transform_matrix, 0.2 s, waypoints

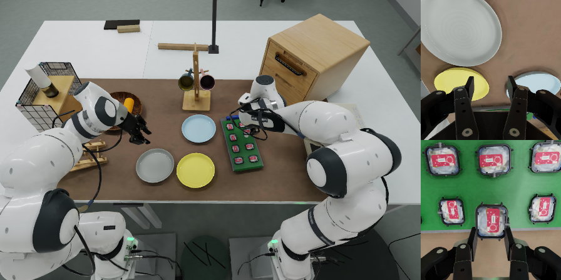R 505 -237 81, -1 -2 -100, 99 13 -2, 37. L 409 251 163, 1 -46 -89, 100 2 0, 49. Camera -156 -12 1037, 53 -2 -85, -1 -100 2
right matrix: -0.132 0.991 -0.012 0.505 0.991 0.131 -0.022 -0.237 -0.020 -0.015 -1.000 0.081; gripper: 0.037
left matrix: -0.024 1.000 0.007 0.409 0.888 0.025 -0.460 0.251 -0.460 -0.005 -0.888 0.163; gripper: 0.049

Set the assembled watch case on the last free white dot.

right matrix: -0.173 0.985 -0.004 0.513 0.985 0.173 -0.005 -0.239 -0.004 -0.004 -1.000 0.062; gripper: 0.000
left matrix: -0.024 1.000 0.008 0.414 0.903 0.025 -0.429 0.264 -0.429 -0.003 -0.903 0.170; gripper: 0.048
